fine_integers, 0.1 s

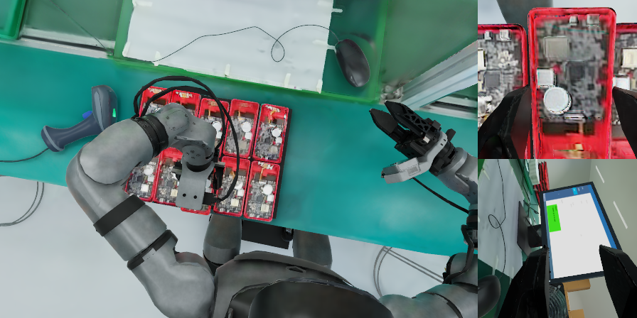R 320 -117 194, 46 89 5, 11 -11 99, 39. L 135 180 38, -46 1 -89, -2 100 2, 63. Camera 161 91 724, 6 2 -100, 19 -98 -1
31981,-11737,19422,6210,19177,20821,3936,13483,18049,3814,264,-26681,-159,6304

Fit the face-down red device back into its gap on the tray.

31981,-11737,19422,6215,19166,20828,4028,13847,17852,3917,385,-26808,-61,5030
